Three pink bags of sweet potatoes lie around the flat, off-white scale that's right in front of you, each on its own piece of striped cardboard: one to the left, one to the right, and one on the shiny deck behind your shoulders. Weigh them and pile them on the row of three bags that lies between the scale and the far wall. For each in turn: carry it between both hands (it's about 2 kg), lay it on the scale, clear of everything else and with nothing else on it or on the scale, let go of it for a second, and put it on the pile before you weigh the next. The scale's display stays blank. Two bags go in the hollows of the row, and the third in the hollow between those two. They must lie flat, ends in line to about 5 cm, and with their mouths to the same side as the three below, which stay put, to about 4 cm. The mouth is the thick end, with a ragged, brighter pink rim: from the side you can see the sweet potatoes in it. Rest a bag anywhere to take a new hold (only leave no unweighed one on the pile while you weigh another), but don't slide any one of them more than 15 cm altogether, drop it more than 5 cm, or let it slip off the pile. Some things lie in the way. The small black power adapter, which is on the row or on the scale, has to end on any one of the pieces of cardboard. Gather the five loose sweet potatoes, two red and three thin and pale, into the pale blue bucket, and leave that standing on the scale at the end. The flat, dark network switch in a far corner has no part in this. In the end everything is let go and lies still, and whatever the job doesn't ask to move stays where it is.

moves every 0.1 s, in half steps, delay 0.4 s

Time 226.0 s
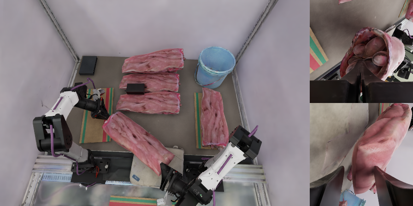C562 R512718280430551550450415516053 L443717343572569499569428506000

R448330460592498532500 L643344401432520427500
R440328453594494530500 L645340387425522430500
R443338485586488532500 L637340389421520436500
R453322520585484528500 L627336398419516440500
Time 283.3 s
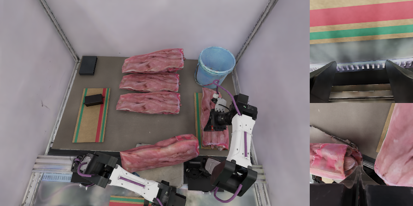C562 R563704322454585526589545509000 L508743254499599487401501513089

L502486586532484498500
L505484558528490499500
L505484560528490499500
L505484564528488499500
L505484564528488499500
L505484564528488499500
L505484564528488499500
L505484564528488499500
L505486562528488499500
L505488562528488497500
L505488562528488497500
L505488562528488497500
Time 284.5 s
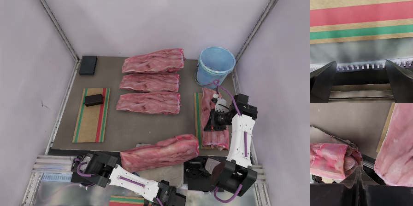C562 R563704322454585526589545509000 L508742254499599487401501513089

L505488562528488497500
L505488562528488497500
L505488562528488497500
L505488562528488497500
L505488562528488499500
L505488562528488497500
L500500500500500500500
hold
hold
L500500506
L500500506
L500500506
L500500504
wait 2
L500498498
L499496488
L499494484
L499494484
L499494486
L501494486
L501494486
L499494484
L499494484
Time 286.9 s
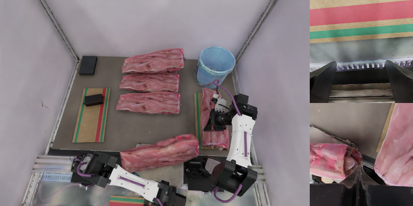C562 R563704322454585526589545509000 L508742254499599487401501513089

L501496488
L502498490
L502502492
L500504492
L498506492
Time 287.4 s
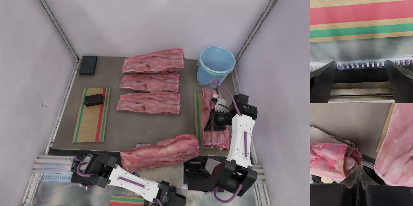C562 R563704322454585526589545509000 L508741254500599488401501512089

L500504494
L500500494
hold
hold
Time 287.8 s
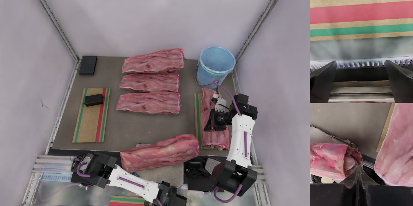C562 R563704322454585526589545509000 L509741253500599489401501512089

L486482501498502506500
L470462503503500514500
L478428495500502510500
L489400484498504504500
L502402496498502498500
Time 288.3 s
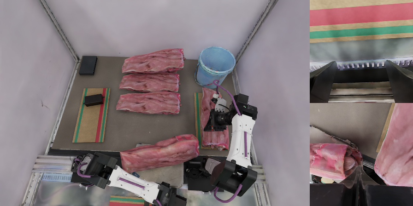C562 R563704322454585526589545509000 L508741253499599489401500512089

L507412514498498496500
L508434544502486496493
L513444563504478494493
L526446593506464490482
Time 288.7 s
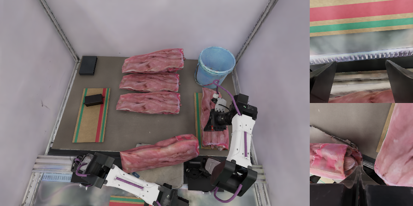C562 R563704322454585526589545509000 L510731251498599488401500514089

L537444612509454486487
L544440620509452482478
L548438620509452480486
L539446598505462484484
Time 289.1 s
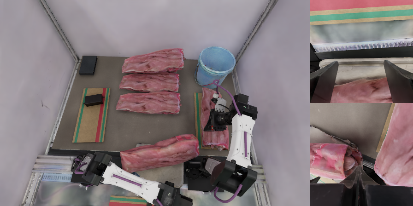C562 R563704322454585526589545509000 L512725256500599489400500507079

L532454579503470486493
L515464555500482490495
L500476540496490494500
L494478534492494496500
